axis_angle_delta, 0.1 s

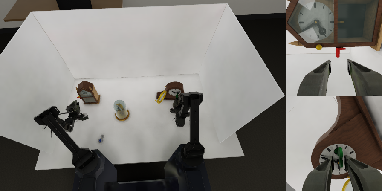R 421 -302 100, 99 -11 -5, 2 53 -85, 18. L 429 455 100, 99 -10 -2, -2 0 -100, 29. Camera -163 -31 1092, 53 -1 -85, -6 -100 -2

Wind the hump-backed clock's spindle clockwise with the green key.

right position: 0.7 0.1 0.2; rotation: -0.08 -0.99 -0.13 3.9; gripper: 1.8
left position: 0.0 0.0 0.0; rotation: -0.97 -0.10 -0.21 0.1; gripper: 2.9
